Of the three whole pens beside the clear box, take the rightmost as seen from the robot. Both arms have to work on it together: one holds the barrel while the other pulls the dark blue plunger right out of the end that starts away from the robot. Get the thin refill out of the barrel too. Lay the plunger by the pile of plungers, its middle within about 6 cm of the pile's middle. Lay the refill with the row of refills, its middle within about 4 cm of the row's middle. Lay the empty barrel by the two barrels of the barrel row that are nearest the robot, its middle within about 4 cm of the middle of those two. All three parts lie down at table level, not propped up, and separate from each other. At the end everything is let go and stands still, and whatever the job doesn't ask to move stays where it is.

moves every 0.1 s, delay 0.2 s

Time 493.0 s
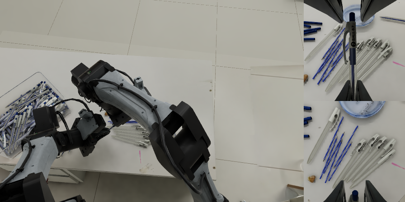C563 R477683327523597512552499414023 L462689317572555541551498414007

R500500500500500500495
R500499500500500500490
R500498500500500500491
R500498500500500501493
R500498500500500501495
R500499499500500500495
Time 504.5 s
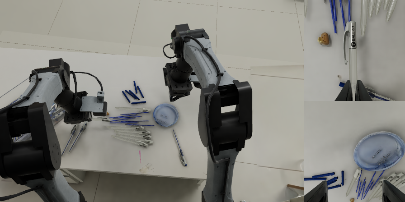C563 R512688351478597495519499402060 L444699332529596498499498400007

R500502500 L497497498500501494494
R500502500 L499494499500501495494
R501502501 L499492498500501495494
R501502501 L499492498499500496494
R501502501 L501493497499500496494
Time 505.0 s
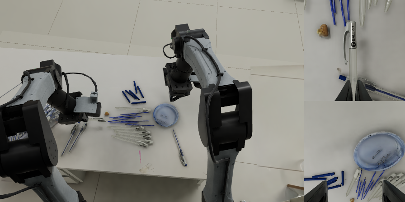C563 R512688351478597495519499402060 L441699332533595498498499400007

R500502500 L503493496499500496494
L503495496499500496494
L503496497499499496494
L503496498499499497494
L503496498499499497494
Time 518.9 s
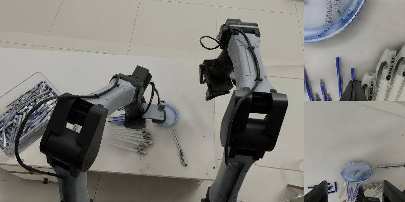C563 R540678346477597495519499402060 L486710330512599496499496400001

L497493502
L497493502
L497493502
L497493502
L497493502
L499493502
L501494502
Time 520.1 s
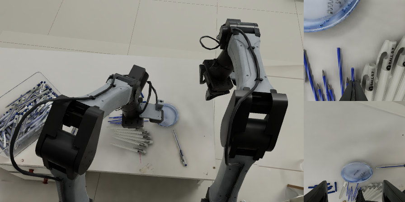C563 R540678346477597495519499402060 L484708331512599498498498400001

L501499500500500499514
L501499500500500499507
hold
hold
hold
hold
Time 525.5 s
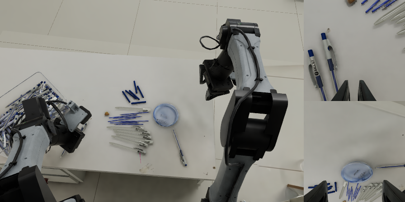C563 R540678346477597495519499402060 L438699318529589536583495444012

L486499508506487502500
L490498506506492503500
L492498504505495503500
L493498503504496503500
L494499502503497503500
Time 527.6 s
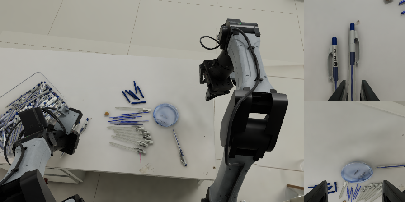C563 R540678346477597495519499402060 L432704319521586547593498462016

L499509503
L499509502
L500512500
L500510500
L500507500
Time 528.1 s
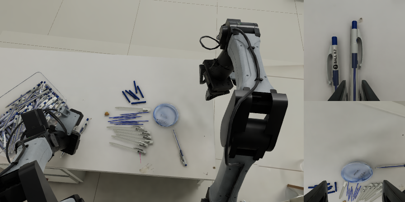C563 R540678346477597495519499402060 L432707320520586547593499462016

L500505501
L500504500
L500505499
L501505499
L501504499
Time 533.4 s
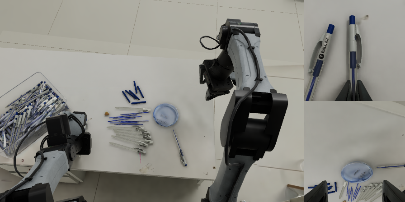C563 R540678346477597495519499402060 L437709319503586551600499496007

hold
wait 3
L500499500500500500514
L500499500500500500510
L500499500500500500508
hold
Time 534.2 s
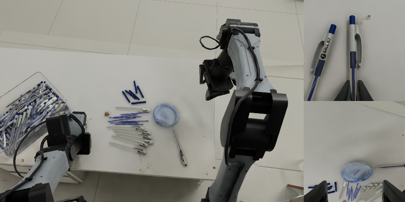C563 R540678346477597495519499402060 L436709319502586551600500496013

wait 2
L500499500
hold
L500492500
L500485501
L500471502
L501459504
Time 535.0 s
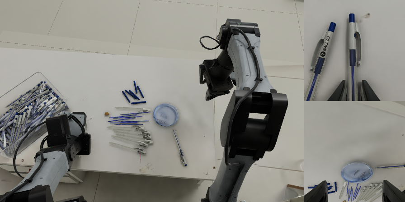C563 R540678346477597495519499402060 L436708318502587550600500496017

L504449502
L507445498
L510443494496500499512
L511443492494499499512
L510443491494499499526
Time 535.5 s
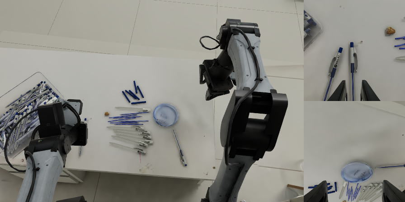C563 R540678346477597495519499402060 L438688322502583555600501495019

L509443492493498499519
L507452491493498499523
L506461492493498499513
L503481491493498499508
L501494492493498500500
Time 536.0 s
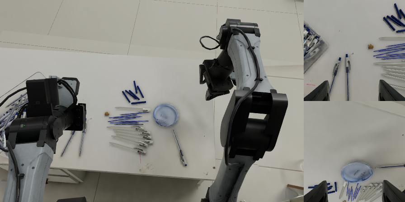C563 R540678346477597495519499402060 L442662323503583556600500494056

L500501494495498500500
L500501498497499500500
L499499502
L499497503
L499497504
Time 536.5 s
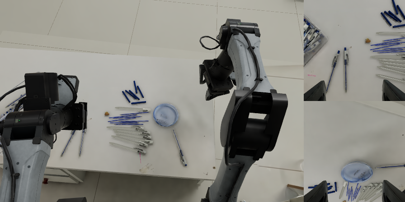C563 R540678346477597495519499402060 L443659320503586551600499495060

L499497503
L499498502
hold
hold
hold
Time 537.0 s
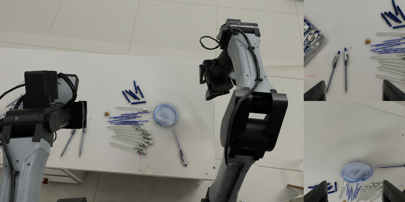C563 R540678346477597495519499402060 L443659321503586551600499495060

hold
hold
hold
hold
hold
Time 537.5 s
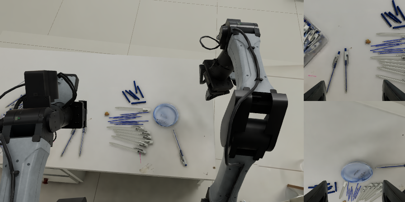C563 R540678346477597495519499402060 L443659321503586551600499495060

hold
hold
hold
hold
hold
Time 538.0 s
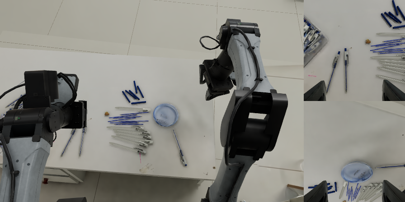C563 R540678346477597495519499402060 L443659321503586551600499495060

done
